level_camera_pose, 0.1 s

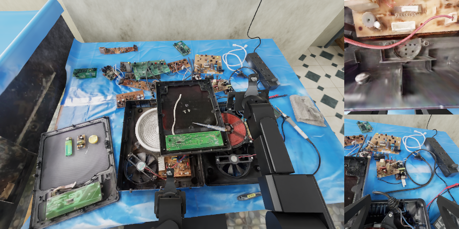R 295 509 392, 10 52 85, 99 -14 -2, 99. L -4 660 16, -1 98 21, 100 1 0, 31. Base. Camera 673, 0 87 50, 100 0 0
R574627348510552585599486498099 L499665254499598521600501500031 B500500500

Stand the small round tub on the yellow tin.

L499662253498598519600502502016
